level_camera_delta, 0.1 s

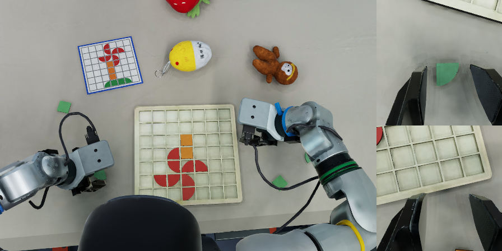R 180 809 302, -51 84 19, 17 -11 98, 45. L -119 827 208, 43 88 21, 37 4 -93, 44. Camera 850, 7 93 35, 100 -7 0

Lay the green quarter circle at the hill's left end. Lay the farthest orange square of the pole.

R562510508499515497501 L500500500500500500499
